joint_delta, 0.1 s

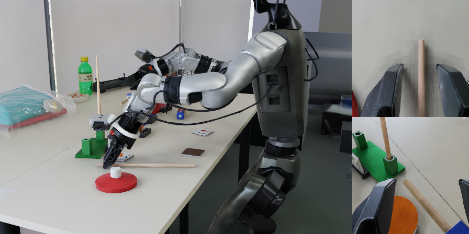R joints -58 -3 4 23 -5 39 44, 422 49 139, 53 77 -35, 83 -56 3, 52. L joints -37 62 -17 28 -83 57 24, 336 342 12, 47 17 -86, 34 -94 0, 28. Camera -159 1178 400, 34 -90 -27, -93 -35 0

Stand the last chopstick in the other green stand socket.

R500500500500500500500501 L497499497507502503494501
